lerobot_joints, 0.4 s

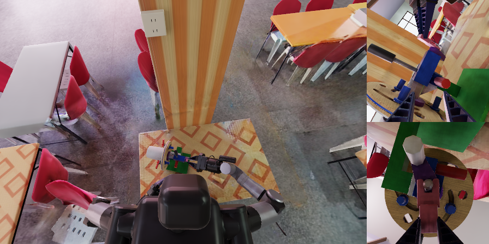R joints -20 -56 42 -106 -107 27 4, 349 -45 194, 32 80 -51, -94 22 -26, 19. L joints -18 51 -98 -88 -117 74 1, 227 99 162, 71 -70 6, -33 -41 -85, 35. Camera 37 -32 1314, 48 2 -88, 0 -100 -2
{"right_j1.pos": -20.4, "right_j2.pos": -55.8, "right_j3.pos": 41.5, "right_j4.pos": -105.6, "right_j5.pos": -107.4, "right_j6.pos": 26.9, "right_j7.pos": 4.0, "right_grip.pos": 19, "left_j1.pos": -17.7, "left_j2.pos": 51.2, "left_j3.pos": -97.6, "left_j4.pos": -88.2, "left_j5.pos": -116.6, "left_j6.pos": 73.9, "left_j7.pos": 0.7, "left_grip.pos": 34}

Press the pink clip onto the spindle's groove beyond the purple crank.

{"right_j1.pos": -20.4, "right_j2.pos": -55.5, "right_j3.pos": 41.4, "right_j4.pos": -105.1, "right_j5.pos": -107.8, "right_j6.pos": 27.2, "right_j7.pos": 3.4, "right_grip.pos": 0, "left_j1.pos": -17.7, "left_j2.pos": 51.2, "left_j3.pos": -97.6, "left_j4.pos": -88.2, "left_j5.pos": -116.6, "left_j6.pos": 73.9, "left_j7.pos": 0.7, "left_grip.pos": 35}
